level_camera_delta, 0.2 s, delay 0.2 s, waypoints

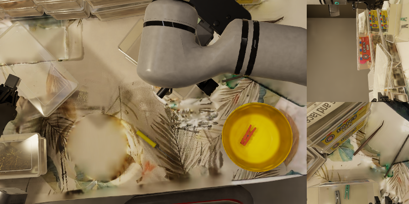R 1 773 163, 9 99 7, 75 -2 -67, 16. L -310 716 152, 38 3 92, -1 100 -3, 2. Camera 856, -10 98 15, 100 10 0

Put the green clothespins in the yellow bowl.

R468500530501504500501 L499500500500500500498
